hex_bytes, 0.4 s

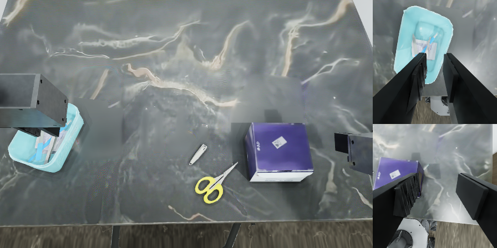R 272 419 170, -5 88 46, 100 0 10, 52. L -241 445 205, 1 99 17, 100 -1 0, 22. Camera 554, 0 90 43, 100 0 0

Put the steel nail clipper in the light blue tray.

8008008008008008004CD7D9D1A79572D8E5B259A8
